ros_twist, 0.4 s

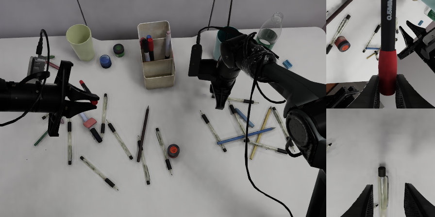R 402 -169 58, 9 3 -100, 98 -19 8, 25. L 305 149 214, 18 -78 -59, 72 -31 62, 14. Camera 18 0 838, 39 -2 -92, -4 -100 0

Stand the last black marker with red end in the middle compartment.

right_twist: {linear: {x: 0.000, y: 0.000, z: 0.000}, angular: {x: 0.00, y: 0.00, z: 0.00}}
right_gripper: {position: 0.025}
left_twist: {linear: {x: 0.153, y: -0.112, z: 0.108}, angular: {x: -0.26, y: 0.03, z: 0.12}}
left_gripper: {position: 0.000}
